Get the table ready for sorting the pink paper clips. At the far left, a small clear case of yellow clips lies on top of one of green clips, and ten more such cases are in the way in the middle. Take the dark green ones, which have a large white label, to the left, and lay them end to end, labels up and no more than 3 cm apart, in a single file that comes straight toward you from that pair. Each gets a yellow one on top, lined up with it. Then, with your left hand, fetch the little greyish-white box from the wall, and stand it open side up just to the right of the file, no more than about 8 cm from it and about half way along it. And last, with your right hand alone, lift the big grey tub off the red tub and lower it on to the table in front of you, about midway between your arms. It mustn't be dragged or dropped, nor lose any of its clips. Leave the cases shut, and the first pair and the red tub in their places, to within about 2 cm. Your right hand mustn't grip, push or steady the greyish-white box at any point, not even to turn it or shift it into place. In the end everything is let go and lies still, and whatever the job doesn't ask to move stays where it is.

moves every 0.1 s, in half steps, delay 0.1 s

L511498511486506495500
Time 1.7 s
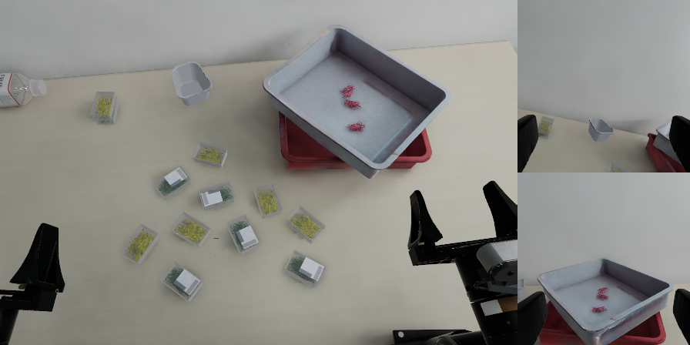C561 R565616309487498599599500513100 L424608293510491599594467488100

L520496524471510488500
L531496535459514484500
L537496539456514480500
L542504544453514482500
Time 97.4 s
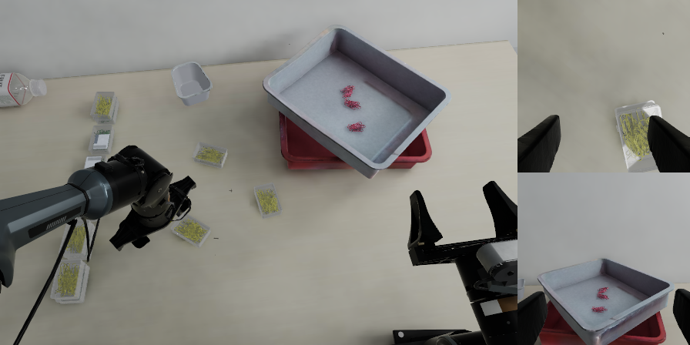C561 R565616309487498599599501513100 L453669317491599510570499571066

L540496505500476504500
L534496505500480504500
L528496502500488504500
L524494500500492504500
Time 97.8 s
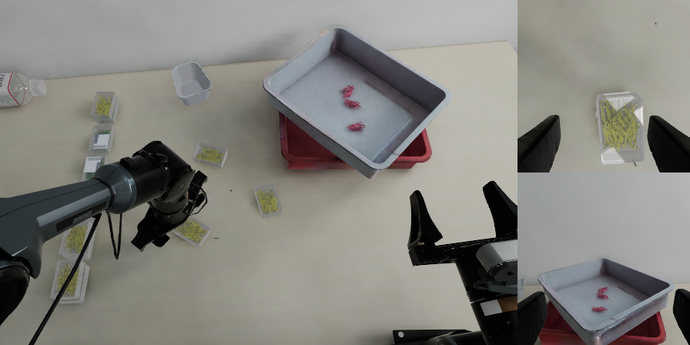C561 R565616309487498599599501513100 L459669318490599509560499580066

L522494500500496504500
L520494502
L518494502500498504500
L518494500
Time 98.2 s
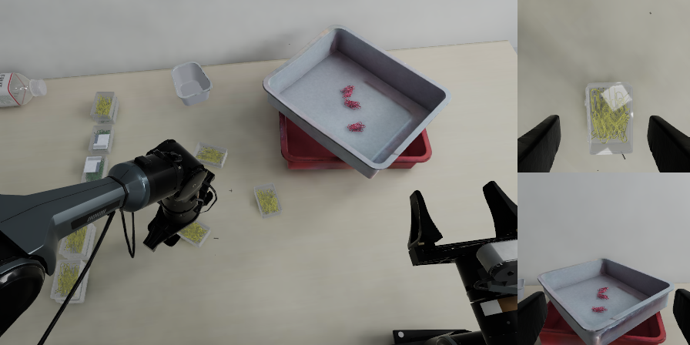C561 R565616309487498599599501513100 L462670318489599509558499582066

L516494499500498504500
L510494499
L504494498
L500494498
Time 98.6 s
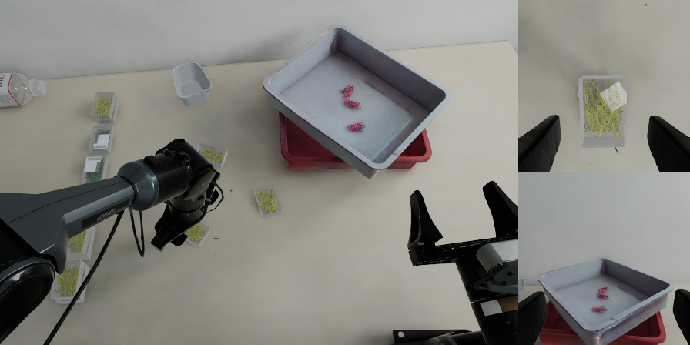C561 R565616309487498599599501513100 L464670318489599509556499583066

L500494498
L500494498
L500494498
L500494500
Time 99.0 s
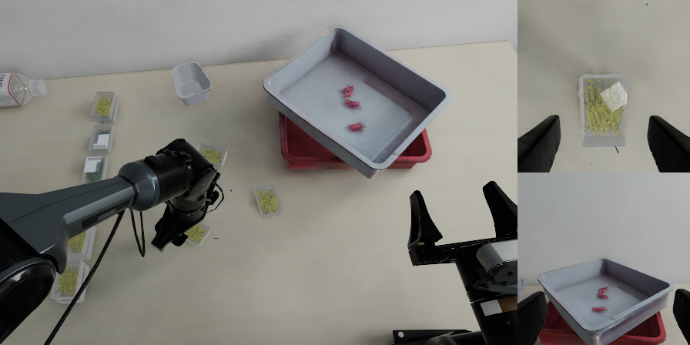C561 R565616309487498599599501513100 L464669318488599508556500583066

L498496502
hold
hold
hold
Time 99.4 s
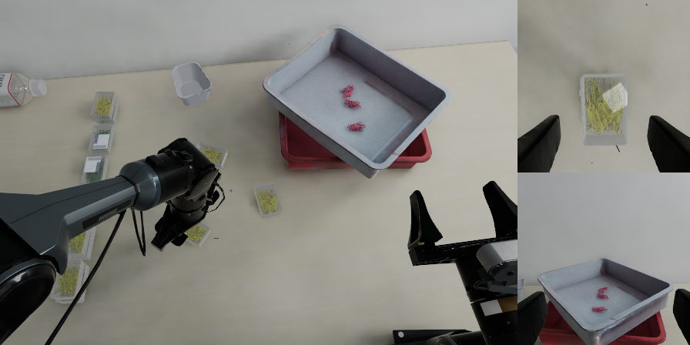C561 R565616309487498599599501513100 L464669318487599508557500582066

hold
hold
L502522500500496500500
L502544498500492500500
L502556500500492500500
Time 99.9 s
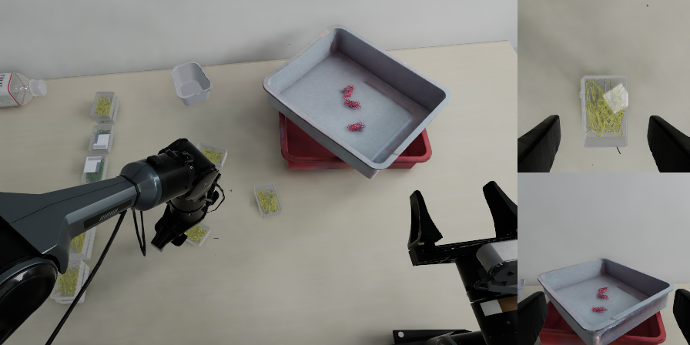C561 R565616309487498599599501513100 L464670317486599508556501583066

L502560500
L502544500
L502530498
L500518498500500498495
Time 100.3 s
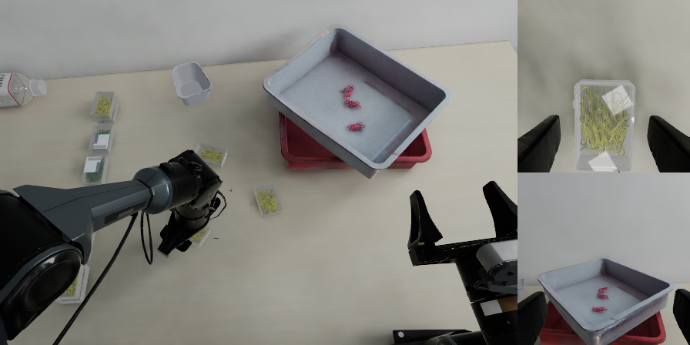C561 R565616309487498599599501513100 L464678318486599508554501584066

L500512498500500498495
L500510498500500498491
L500508498500500498493
L500508498
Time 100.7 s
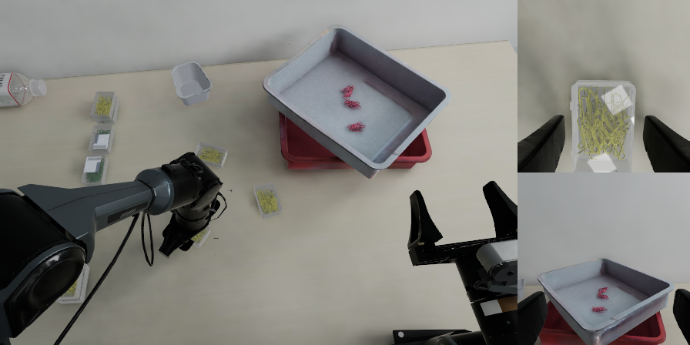C561 R565616309487498599599501513100 L464679318486599508554501584056

L498508496
L498506496
L498504498
L500502500500500500460
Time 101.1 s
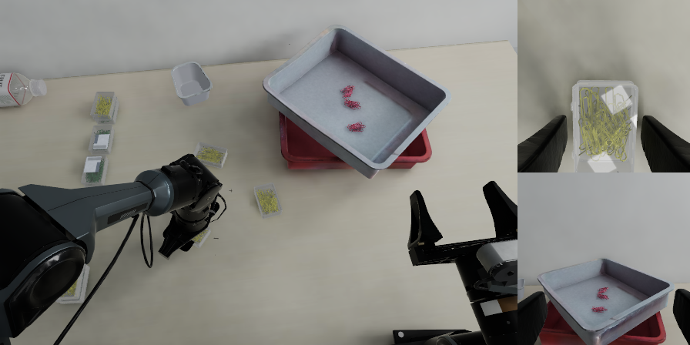C561 R565616309487498599599501513100 L464680317487599508554501584056

L500502500500500500460
L500502500500500500460
L500500500500500500460
L500500500500500500460
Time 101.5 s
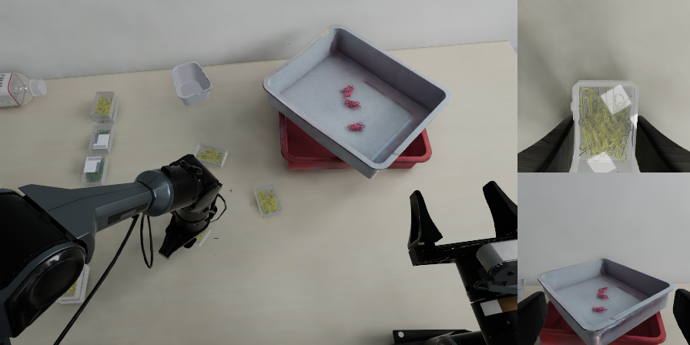C561 R565616309487498599599501513100 L464680317487599508554501584041

L500482500
L500462500
L488438503
L477416506
L483430509
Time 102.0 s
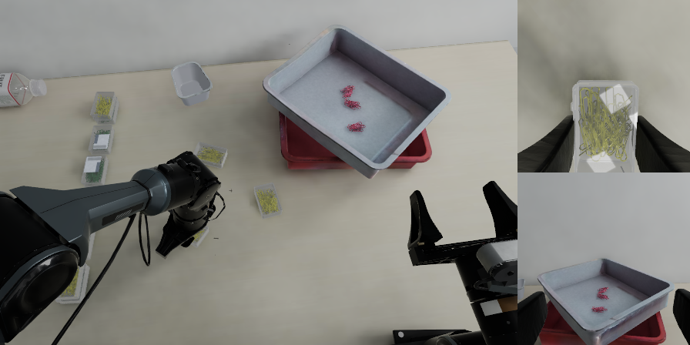C561 R565616309487498599599501513100 L463674317486599508555501583041

L492456505
L500476502
L502484502
L502484502
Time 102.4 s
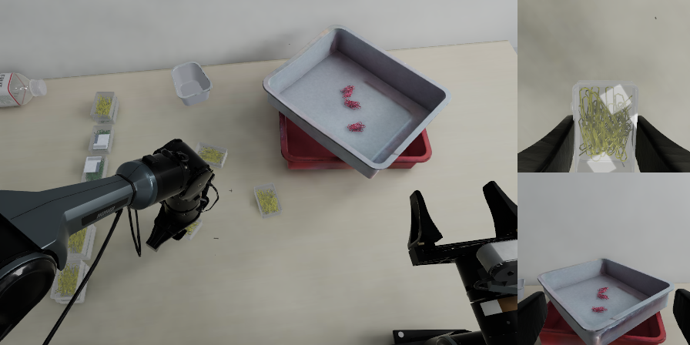C561 R565616309487498599599501513100 L461671318486599508555502583041

L502484502
L504486502
L502490502
L500494502
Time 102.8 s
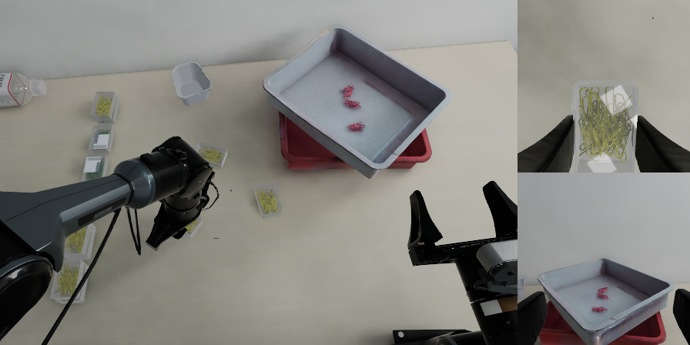C561 R565616309487498599599501513100 L462669318486599508555501584041

hold
hold
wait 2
L480498504500506500490
L459496511500512500490
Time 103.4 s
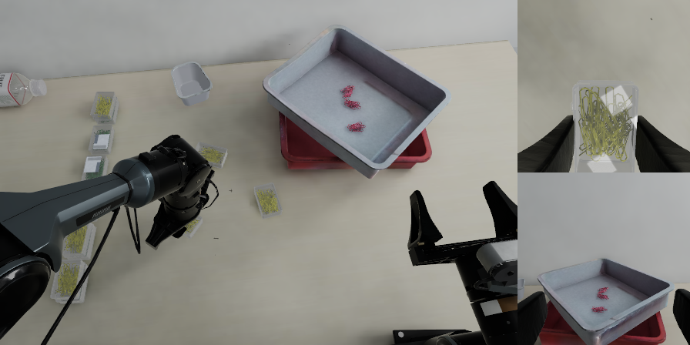C561 R565616309487498599599501513100 L461668319487599508555501583042

L441496513500528500490
L432498516500540500490
L432500516502548498490
L432498518502552498490
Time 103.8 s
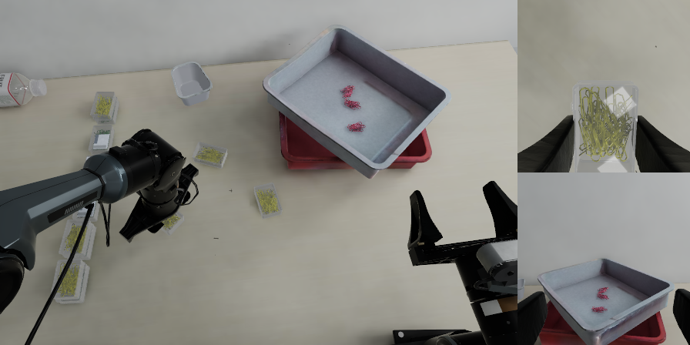C561 R565616309487498599599501513100 L450667321488599509568502573042

L434498519502552498490
L434498519502554500490
L436498519502552500490
L436498519502552498490
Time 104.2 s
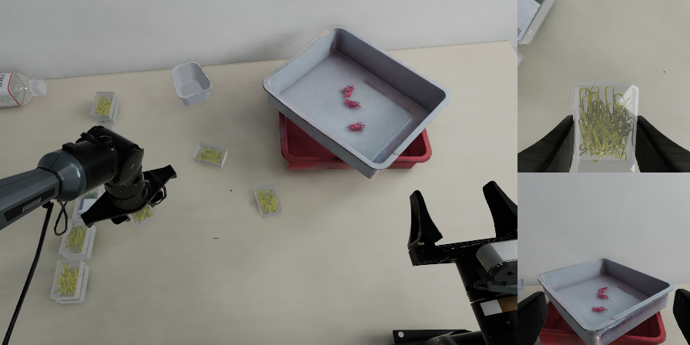C561 R565616309487498599599501513100 L439666325491599511586502551042

L436498519502552498490
L434498519502552498490
L436498519502552500490
L434498519502552500490
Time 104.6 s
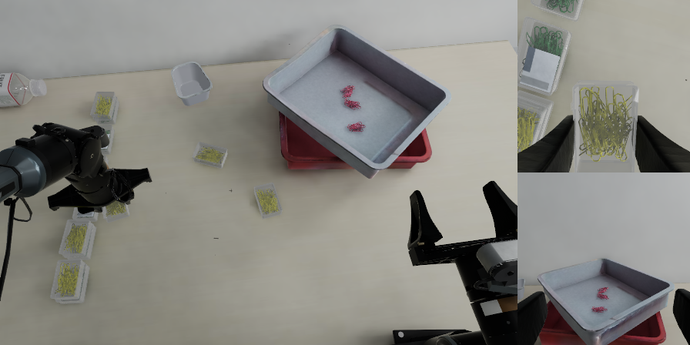C561 R565616309487498599599501513100 L428665328496599512597501525042

L432502520502546498490
L432504522502540498490
L454504522504526498490
L464520519504514500490
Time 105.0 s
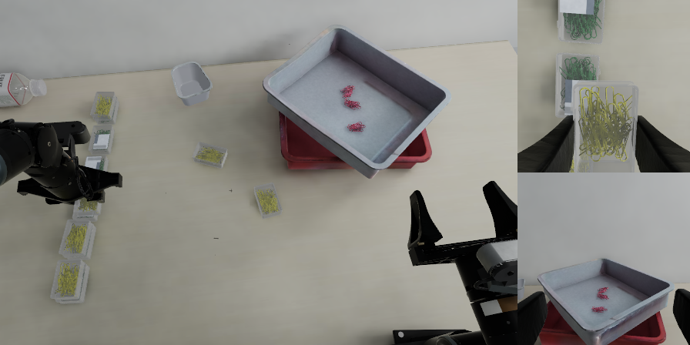C561 R565616309487498599599501513100 L417664331500599513600499503042

L473534516
L473538516
L477534512
L487534509
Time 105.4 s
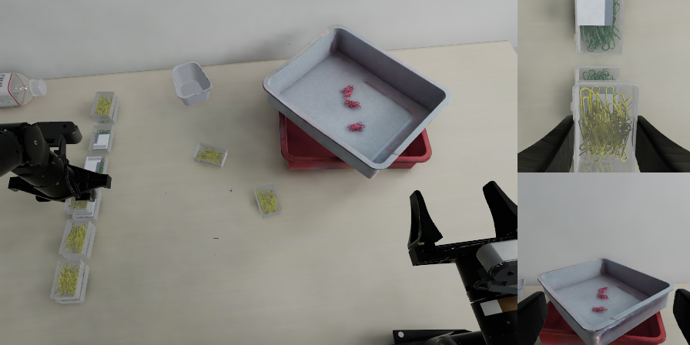C561 R565616309487498599599501513100 L413668332500599513600499501042

L496532506
L500532504
L500532500
L500532500
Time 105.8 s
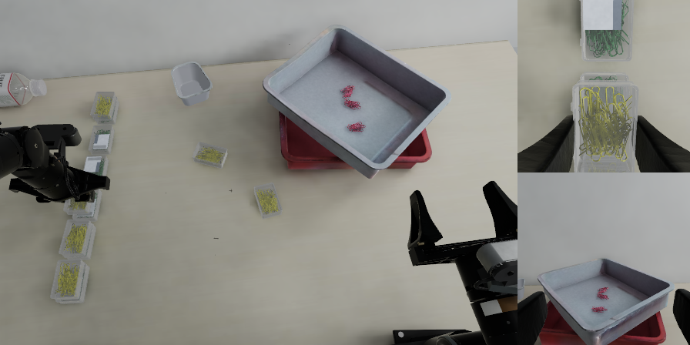C561 R565616309487498599599501513100 L412671333500599514600499501042

L500532500
L500528500
L502522498500500500522
L502518498500500500522
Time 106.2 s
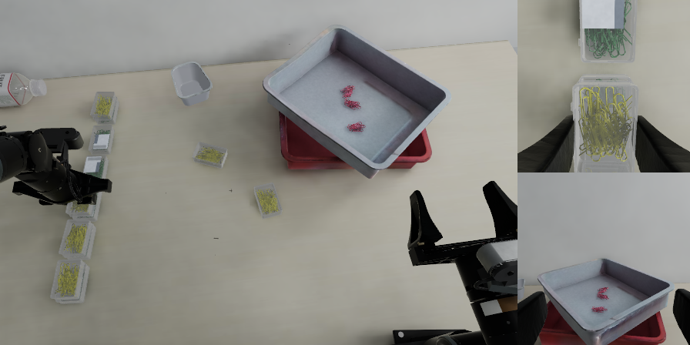C561 R565616309487498599599501513100 L412673333500599514600499501043

L502516498498500498519
L500514498
L502514498
L500510498
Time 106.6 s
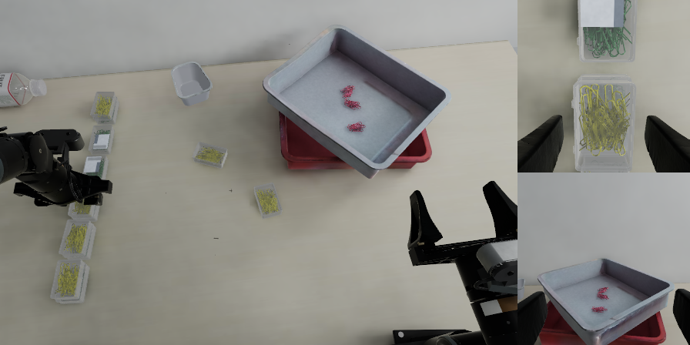C561 R565616309487498599599501513100 L412674333501599514600499501062

L500508500
L500504500
hold
hold
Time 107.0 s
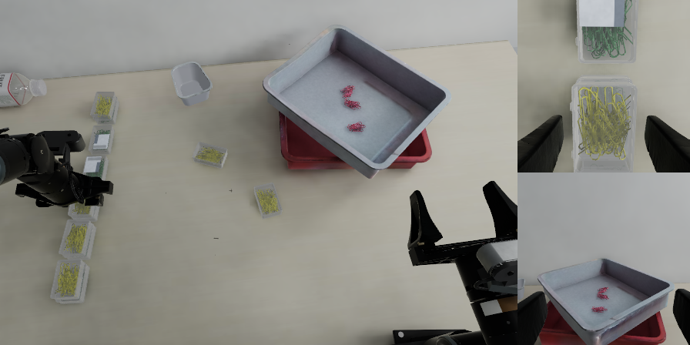C561 R565616309487498599599501513100 L412675333501599514600499501062

hold
L500478498
L500454498
L526444500
L550440504
L576458506502496500500
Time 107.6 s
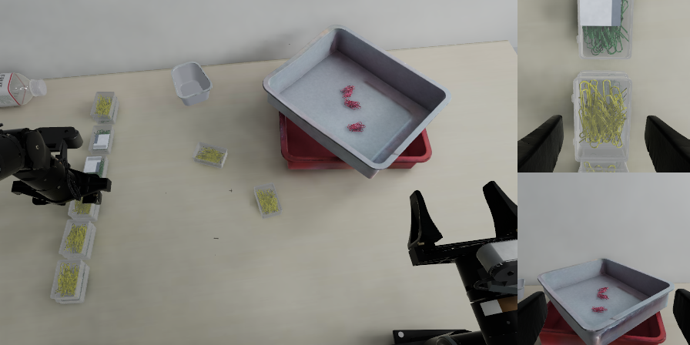C561 R565616309487498599599501513100 L415670333502599513600498501062

L588472505504496502500
L588480505502494502500
L586484505502494502500
L586486507502492502500
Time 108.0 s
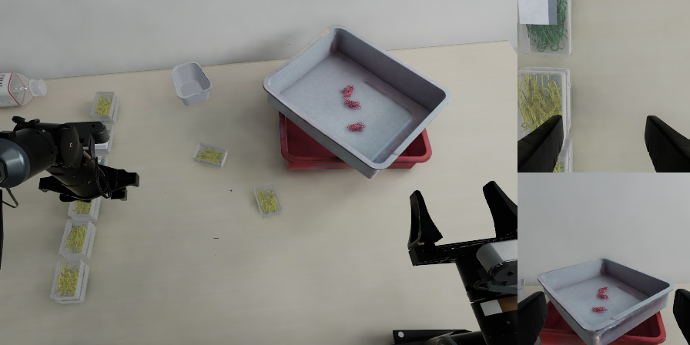C561 R565616309487498599599501513100 L429668333502599513600498504062

L586490505502492502500
L586494505502492502500
L586496503500492502500
L586496503500494504500
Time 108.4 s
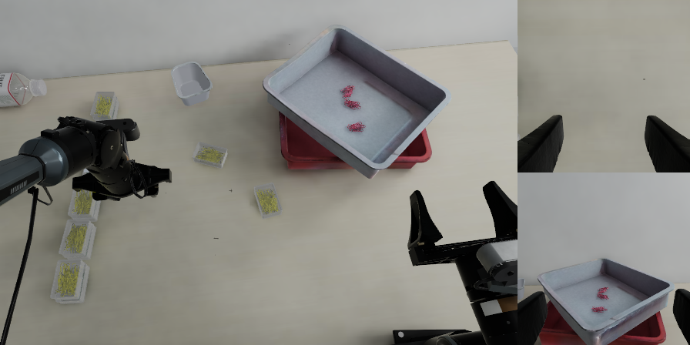C561 R565616309487498599599501513100 L443667334501599515600497508062

L586496503500494504500
L588498503500492504500
L586498503500492502500
L586496503502492502500
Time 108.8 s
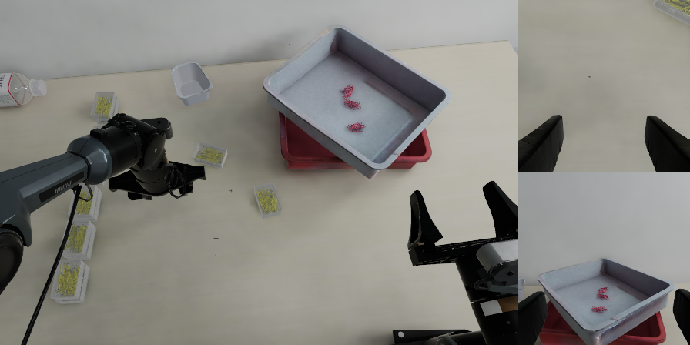C561 R565616309487498599599501513100 L458668335501599515599497512062

L586496503502492502500
L584496503502494504500
L584496501500494504500
L586496501500492504505
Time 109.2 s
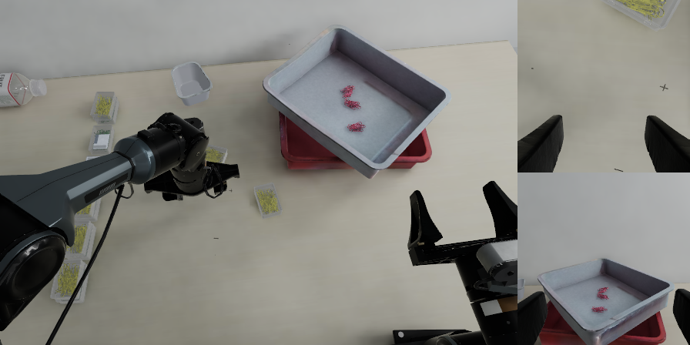C561 R565616309487498599599501513100 L473668335500599515599497516062

L586496501502492504505
L586496501502492504500
L580494501502494502500
L572494500502494502500
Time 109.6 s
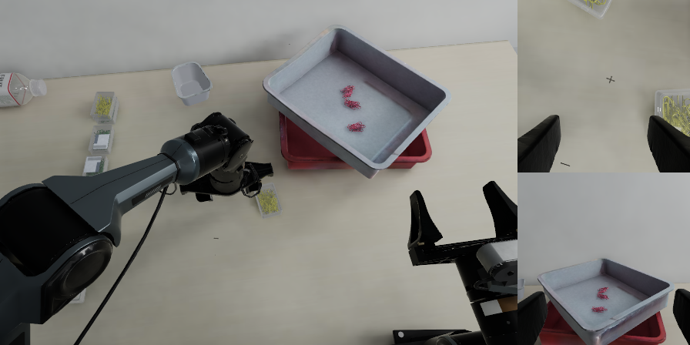C561 R565616309487498599599501513100 L487669335500599515598497520066

L554494501502494504500
L546494500
L538492499
L532492501
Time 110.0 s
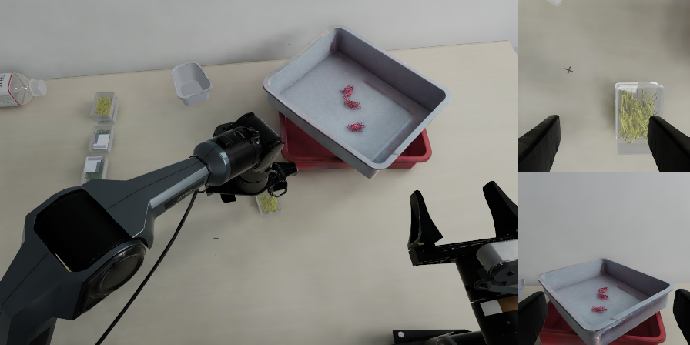C561 R565616309487498599599501513100 L496670336499599515597498523066

L526492500
L522492500
L518492500
L518490500
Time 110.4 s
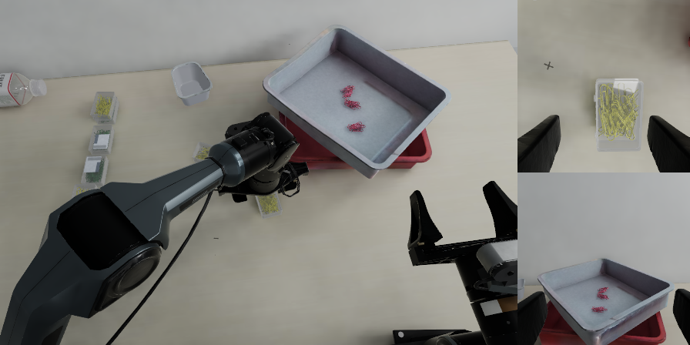C561 R565616309487498599599501513100 L500670336499599514597498523066

L518490500
L518492500
L512492499
L504492498
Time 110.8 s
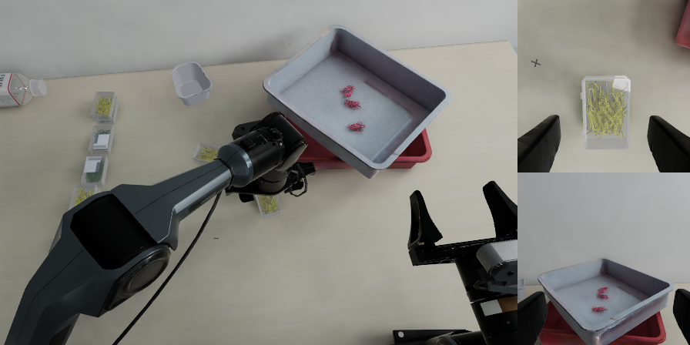C561 R565616309487498599599501513100 L503670336499599514597498523066

L500490498
L500490500
L500490500
L500490500
L500492500
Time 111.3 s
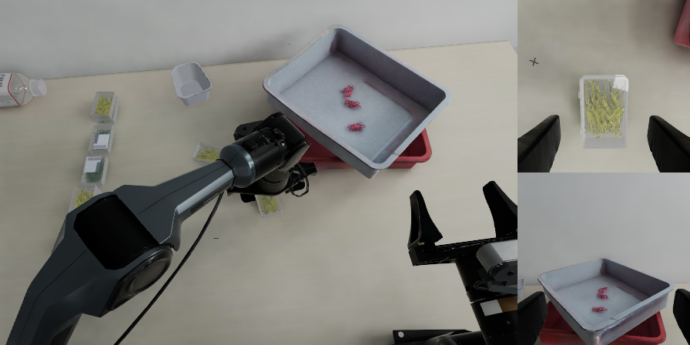C561 R565616309487498599599501513100 L503670336498599515597499523066

L500494500
L500496500
hold
hold
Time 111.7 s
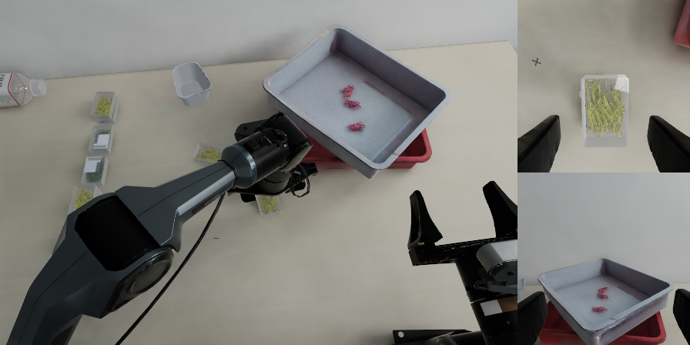C561 R565616309487498599599501513100 L503669336497599515597500523066

L502520500498496500500
L502542498
L502556500
L502562498
L502550500
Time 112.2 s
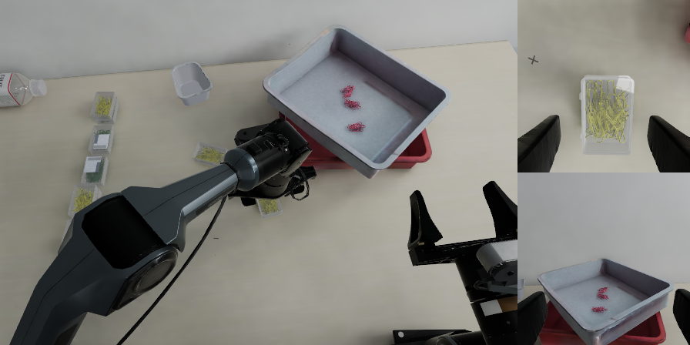C561 R565616309487498599599501513100 L503675335496599514597501525066

L502534500
L500522500500500500495
L500516500500500500495
L500512500500500500491
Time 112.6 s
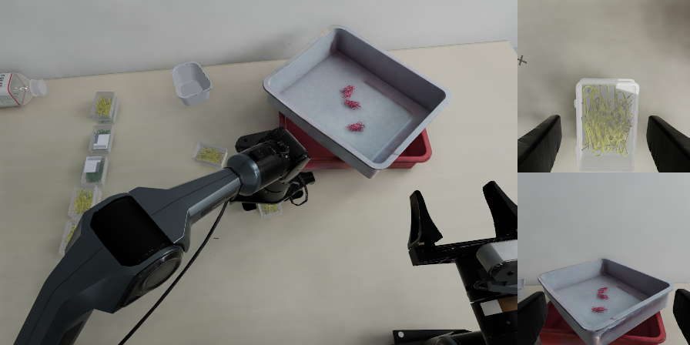C561 R565616309487498599599501513100 L503678335496599514597501525062

L500512500500500500493
L500510500
L502510500
L502508498
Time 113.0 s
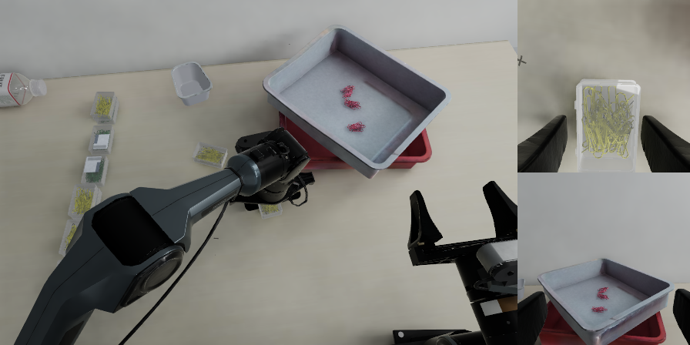C561 R565616309487498599599501513100 L503679335496599514597501525056

L500506498
L500502500500500500460
L500502500500500500460
L500500500500500500460
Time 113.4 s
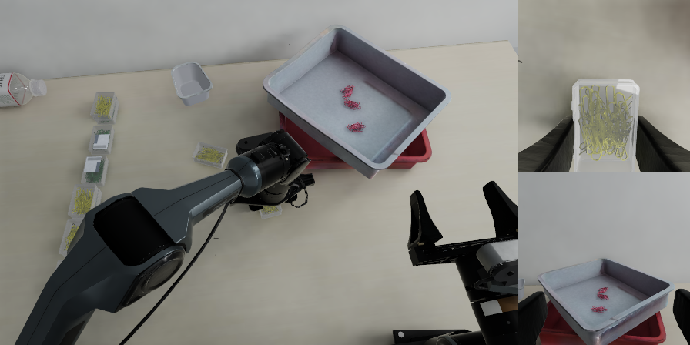C561 R565616309487498599599501513100 L503680335496599514597501525042

L500500500500500500460
L500500500500500500460
L500480500
L500460500
L488436503
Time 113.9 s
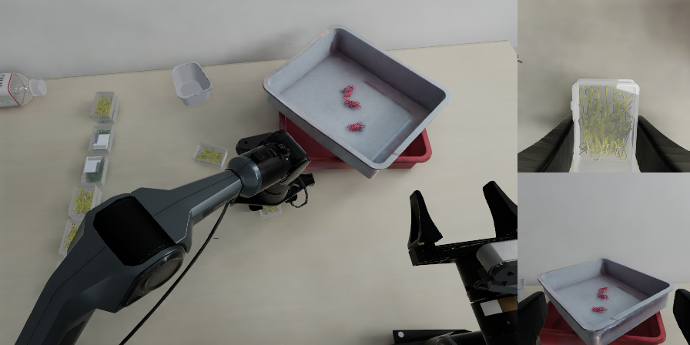C561 R565616309487498599599501513100 L503680335495599514597501525042

L477414506502500496490
L481426506
L486452505
L490478501
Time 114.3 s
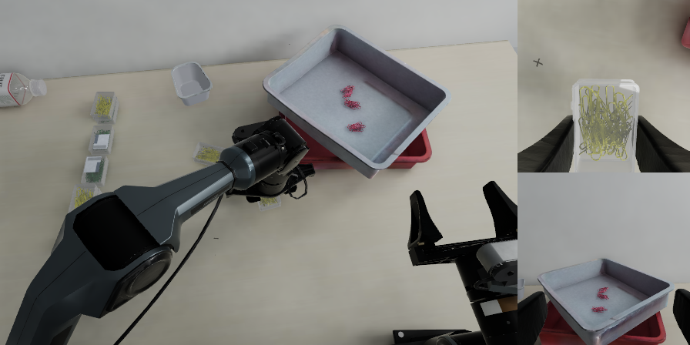C561 R565616309487498599599501513100 L502670336497599516597498524042

L492490497
L492488499
L494488499
L494488499
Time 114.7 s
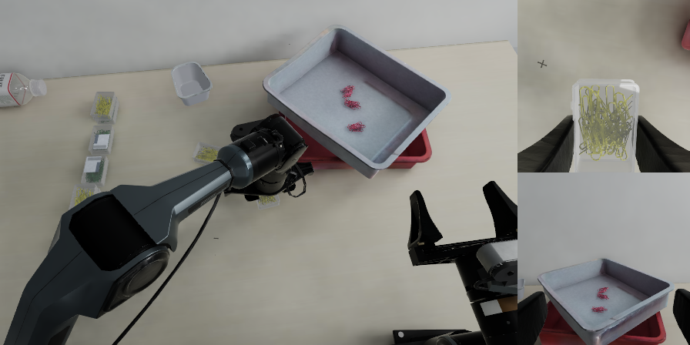C561 R565616309487498599599501513100 L501670336497599515597500524042

L498490500
L500494500
hold
hold
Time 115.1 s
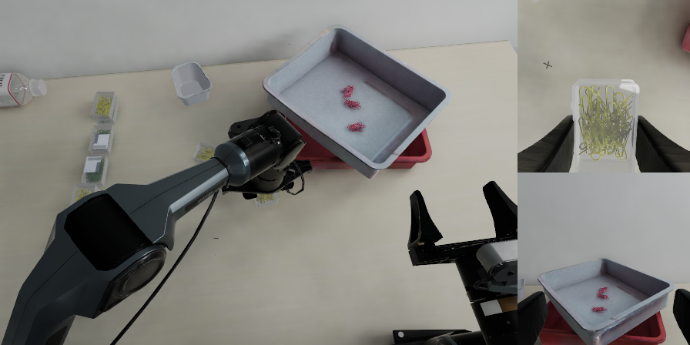C561 R565616309487498599599501513100 L500669336497599515597499525042

hold
L478500504
L455498508
L433496514502504500490
L424496522502506498490
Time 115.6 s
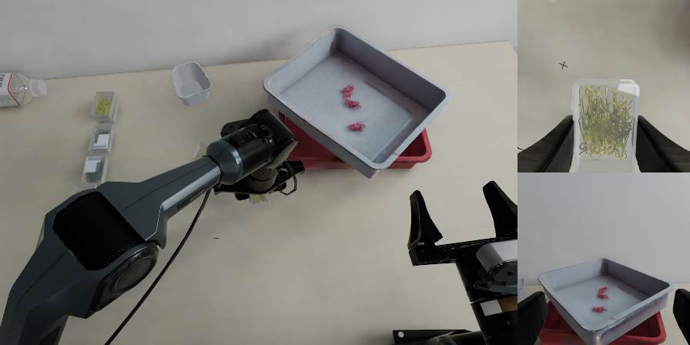C561 R565616309487498599599501513100 L493668336495599513597501525042

L422496523504508498490
L422496523504508498490
L422496523502510496490
L422496521502510496490
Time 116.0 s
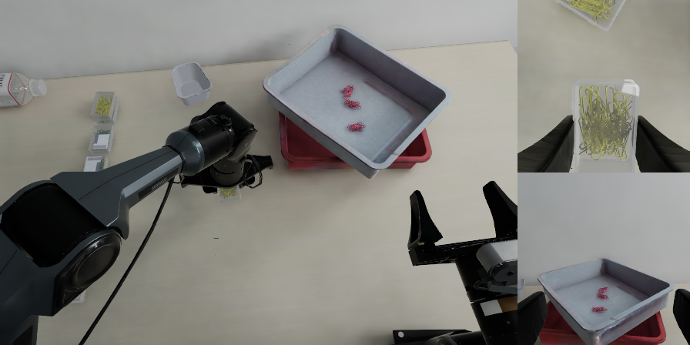C561 R565616309487498599599501513100 L481667338496599513598501522042

L422496523502510498490
L422496521504510498490
L422496521504510498490
L422496521504510498490
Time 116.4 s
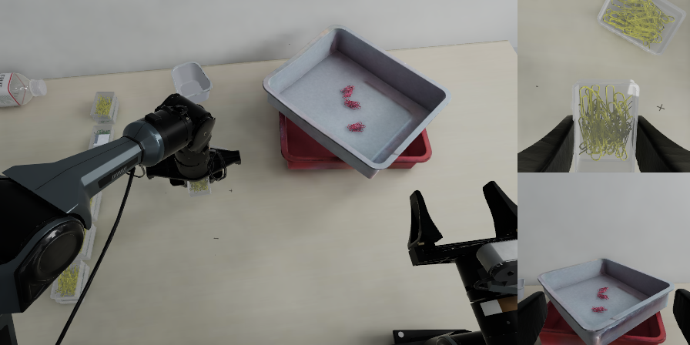C561 R565616309487498599599501513100 L465666341497599513599501516042

L420496523502510498490
L422496521502510498490
L420496521502510498490
L420496521504510498490
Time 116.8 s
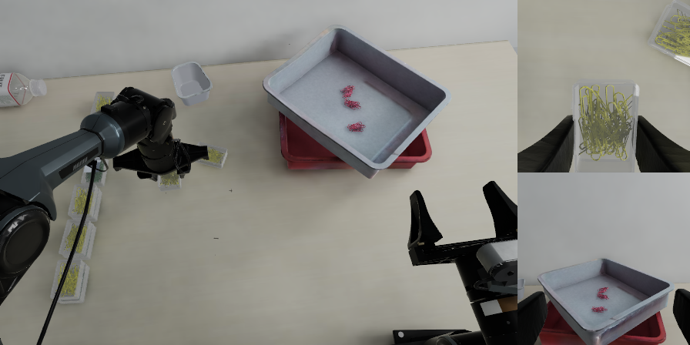C561 R565616309487498599599501513100 L451666344498599512599501512042

L420496523504508498490
L420496523504508498490
L420496523504510498490
L420496521504510498490
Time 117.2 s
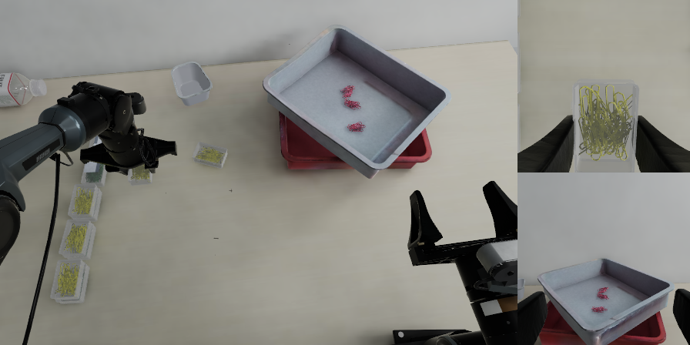C561 R565616309487498599599501513100 L437665347499599512600500508042

L420498521502510500490
L418498523502508500490
L420498525504508500490
L424508522502506500490
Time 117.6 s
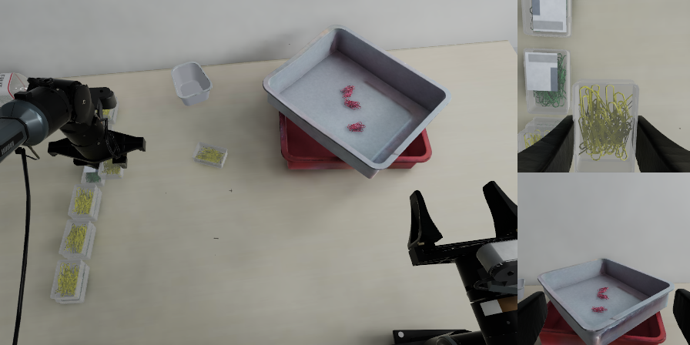C561 R565616309487498599599501513100 L423664350500599514600500504042

L432522518
L449526514
L469534513
L485536513
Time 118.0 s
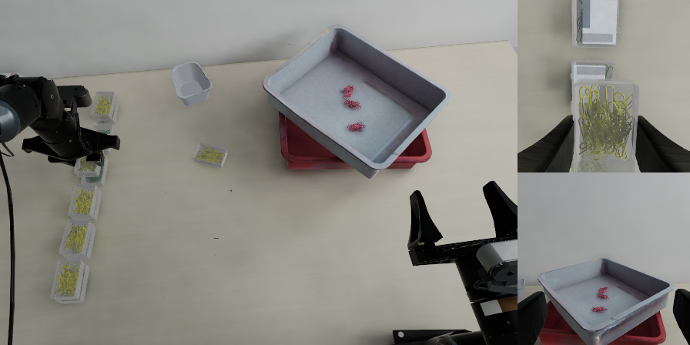C561 R565616309487498599599501513100 L413666350500599512600500503042

L493538515
L497536512
L497534508
L498532506
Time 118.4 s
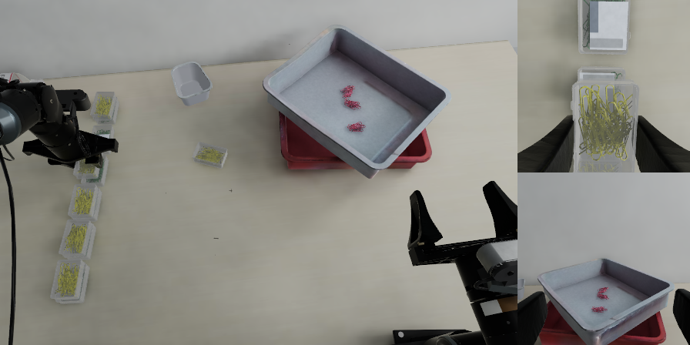C561 R565616309487498599599501513100 L412670352500599513600500502042

L496532506
L496532506
L498530506
L500524504500500498522
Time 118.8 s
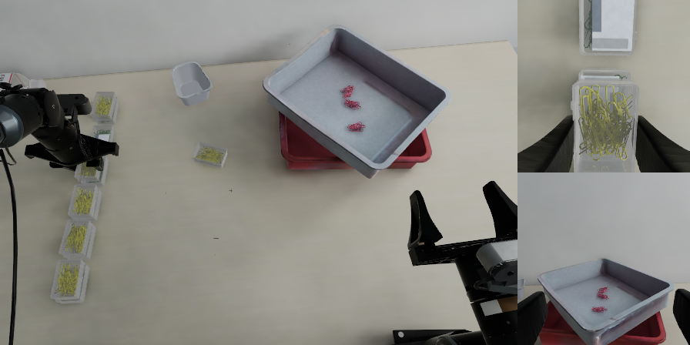C561 R565616309487498599599501513100 L412673352500599513600500502042

L500518504500500498522
L500514504500500498519
L500514504
L502514504
